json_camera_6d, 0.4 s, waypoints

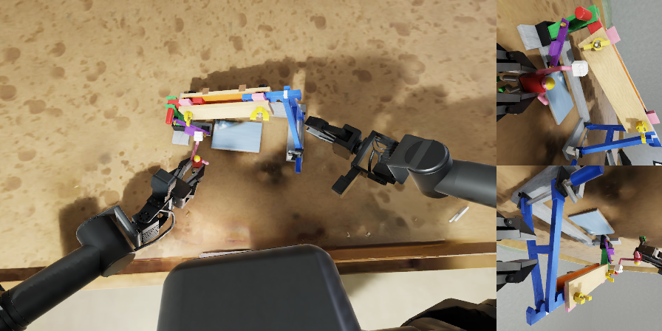R 168 -104 769, -77 -48 42, -29 -32 -90, 29. L -145 1 814, 45 -66 61, 86 50 -9, 28. Camera 848, 0 -31 -95
{"right": {"position": [0.168, -0.104, 0.769], "rotation": [-0.566, 0.817, -0.110, -0.287, -0.320, -0.903], "gripper": 0.029}, "left": {"position": [-0.145, 0.001, 0.814], "rotation": [0.244, -0.563, -0.789, 0.860, 0.502, -0.092], "gripper": 0.028}}

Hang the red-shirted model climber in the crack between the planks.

{"right": {"position": [0.168, -0.104, 0.769], "rotation": [-0.566, 0.817, -0.110, -0.286, -0.320, -0.903], "gripper": 0.030}, "left": {"position": [-0.041, -0.017, 0.821], "rotation": [0.106, -0.435, -0.894, 0.798, 0.573, -0.184], "gripper": 0.013}}
